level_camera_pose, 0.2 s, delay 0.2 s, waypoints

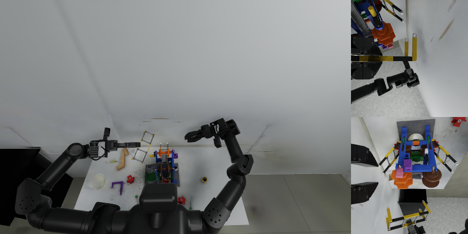R 102 864 575, -81 58 -2, -58 -81 -2, 34. L -213 806 489, 95 23 19, 29 -88 -37, 12. Camera 1232, 2 74 67, 100 -2 0
R525716394419558498442419498034 L447702372595523519529412463012

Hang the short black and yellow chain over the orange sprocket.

R525716394418558498442418498035 L462706367594509532516403482000
